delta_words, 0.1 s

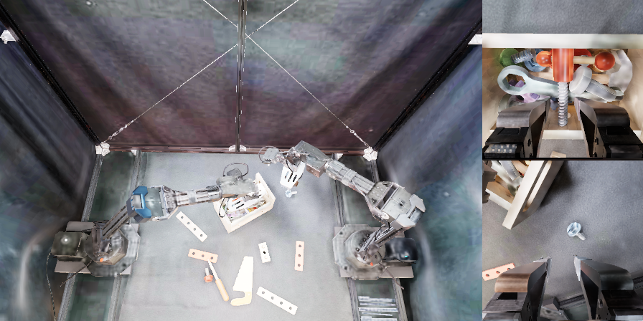R 213 1081 450, 1 100 -7, 46 6 89, 25. L 47 1177 383, -3 100 5, 86 0 51, 26. Camera 1244, 2 90 44, 100 -3 0

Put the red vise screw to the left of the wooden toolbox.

R right 0 tipaway 0 open 1 L right 0 close 4
